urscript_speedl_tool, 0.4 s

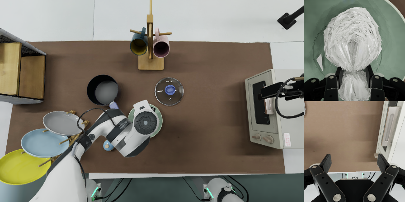R 409 427 63, 2 99 -13, 100 -2 -1, 88. L -21 720 -19, 0 100 0, 41 0 91, 41. Camera 749, 0 99 12, 100 0 0

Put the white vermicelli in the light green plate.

speedl(in_tool([0.000, 0.000, 0.000, 0.00, 0.00, 0.00]), a=5) # right
rq_move(0) # right
speedl(in_tool([0.000, 0.001, -0.002, 0.00, 0.00, 0.00]), a=5) # left
rq_move(97) # left
